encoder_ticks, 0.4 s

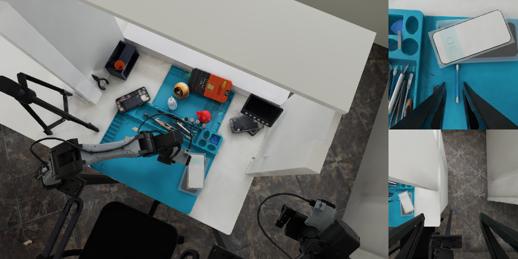R joints -13 78 99 -85 -7 -12, 275 -445 317, 46 1 -89, 0 -100 -1, 98. L joints -49 127 93 -33 15 33, 300 -12 31, 5 -45 -89, -100 -9 -1, 31. Camera 236 -111 1098, 18 8 -98, 42 -91 0
1898,2934,3176,1082,1971,1913,98,1489,3498,3104,1676,2215,2425,31

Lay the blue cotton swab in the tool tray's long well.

1898,2934,3176,1082,1971,1913,98,1483,3509,3066,1714,2210,2407,30
